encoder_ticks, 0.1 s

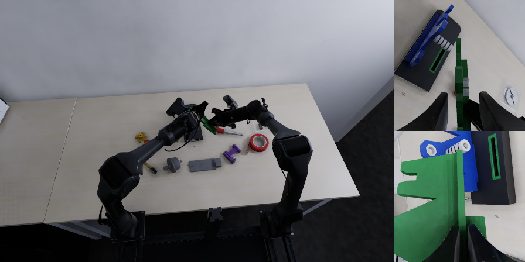R joints 12 115 -80 62 54 -17, 410 -51 166, 18 76 -62, -1 -63 -78, 7. L joints -46 102 -89 29 50 -103, 384 25 253, 67 -12 -74, 49 -68 55, 30. Camera -173 20 1005, 54 0 -84, -2 -100 -1
2188,3352,1138,2749,2658,1856,7,1527,3211,1039,2382,2615,876,30

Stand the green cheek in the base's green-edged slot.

2188,3352,1138,2749,2658,1856,0,1533,3225,1043,2383,2602,876,30
